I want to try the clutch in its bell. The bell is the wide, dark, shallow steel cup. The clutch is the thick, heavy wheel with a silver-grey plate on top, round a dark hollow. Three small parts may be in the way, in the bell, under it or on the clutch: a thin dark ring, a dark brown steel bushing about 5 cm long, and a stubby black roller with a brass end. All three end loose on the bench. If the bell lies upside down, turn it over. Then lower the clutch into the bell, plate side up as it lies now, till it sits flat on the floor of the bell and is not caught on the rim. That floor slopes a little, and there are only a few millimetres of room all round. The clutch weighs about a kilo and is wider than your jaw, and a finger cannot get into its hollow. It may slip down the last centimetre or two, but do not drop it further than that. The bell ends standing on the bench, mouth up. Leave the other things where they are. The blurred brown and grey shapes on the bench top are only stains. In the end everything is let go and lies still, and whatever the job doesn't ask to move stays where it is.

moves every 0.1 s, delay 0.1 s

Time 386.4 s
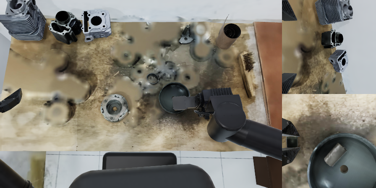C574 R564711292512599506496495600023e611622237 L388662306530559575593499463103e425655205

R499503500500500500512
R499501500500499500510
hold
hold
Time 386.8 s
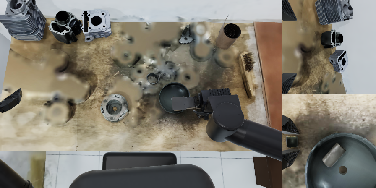C574 R563712292512599506495494600033e611622237 L388662306530559575593499463103e426655205

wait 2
R499489500 L508504498499504501500
R499478500 L516508497498507502500
R492464504 L531517493496514505492e489494474
R485457505 L543524491495519506492e483490466
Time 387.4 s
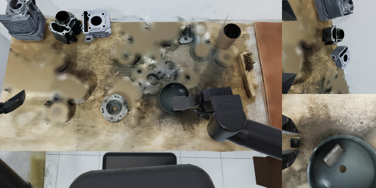C574 R563707292512599505495496600034e612621238 L393664306534560572590501456103e425655203

R481470506498490503500 L550531485492522508487
R481487506495480505500 L554533485492524509491
R486495507494477505500 L556532486492525509489
R486496508494477505500 L556532486492525508492e468484486
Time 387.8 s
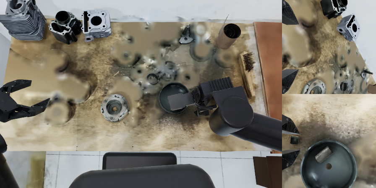C574 R555698292507600501476501597034e612617241 L413675301546570554572506431091e419651193

R485498508494477505500 L556531486493526508489e463483493
R483499508494477505500 L554533483492526509492
R481500508494477506500 L554532485492525509489
R480500508493477506500 L555530487493526509492
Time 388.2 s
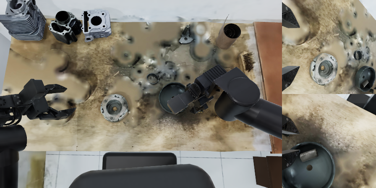C574 R548698293500600491444507583034e612615245 L435687295552581528543504410080e408647193

R483500508494479504500 L547530491495522507491
R484500507495481504500 L539531493496517505494e489499525
R490500505497488503500 L525526496498508503500e494499514
R495500504498494501500 L513519498499503501500
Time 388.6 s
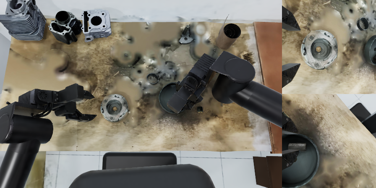C574 R541699295497598483422509563034e607615252 L453700291550586509517501401071e404646201

R498500501 L505511499
R498499501 L502504500
hold
hold
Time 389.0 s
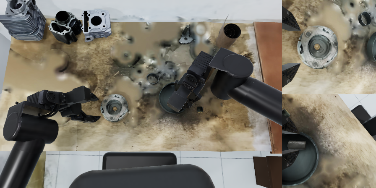C574 R540699296497598481420509560034e605616253 L455704290549587507516500401070e404647202

hold
R500509501
R500519502
R500524502
R500524501
R500518500
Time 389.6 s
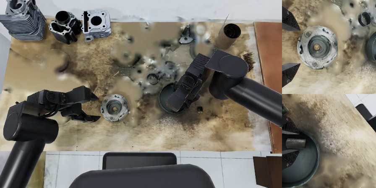C574 R540706297497598481420509559034e603617254 L455704290549587508516500401070e404647202

R500513499
R500507500500500500474
R500503499500500500474
R500501499500500500481
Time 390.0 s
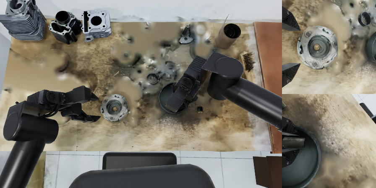C574 R541710297497598481420509560026e602619254 L455704290549587508516500401070e404647202

R500501499500500500486
R500501499500500500486
R500501499500500500486
R500492498
R500484497
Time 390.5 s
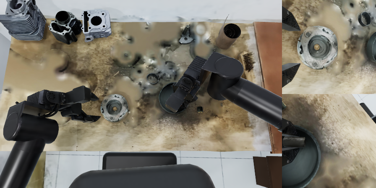C574 R540710297497598481420509559023e602618254 L455704290549587508516500401070e404647202

R500476499
R500472502
R500475503
R501481503
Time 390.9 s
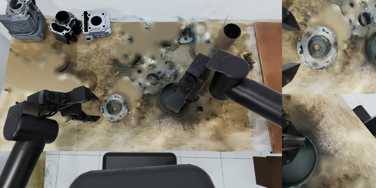C574 R540701296497598480420510559023e604616254 L455704290549587508516500401070e404647202

R501490503
R501495503
R500497502
R500498502
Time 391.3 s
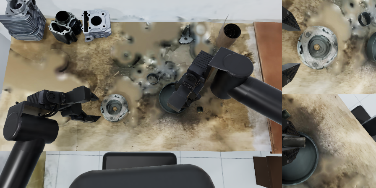C574 R540698296497598481420509559023e605615254 L455704290549587508516500401070e404647202

R500498502
R501498502
R501498502
hold
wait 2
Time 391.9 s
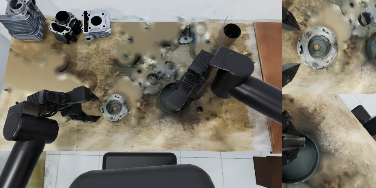C574 R540698296497598481420509560023e605615254 L455704290549587508516500401070e404647202

hold
R489498492
R479496483
R461499468495499500490
R450504458491499500490
R449514458491498501490
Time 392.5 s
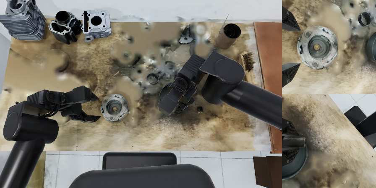C574 R531697289498597478421512560023e602618255 L455704290549587508516500401070e404647202

R457522463492498500490
R477531478495499499490e479512506
R490535489e487507504
R502527498
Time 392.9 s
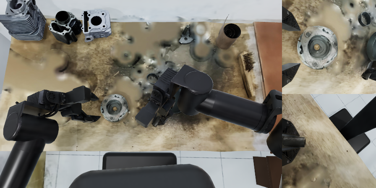C574 R516706278497595470420516558023e592625258 L455704290549587508516500401070e404647202

R500517498
R499509498499500500514
R499505497499500500513
R499502498500500500511
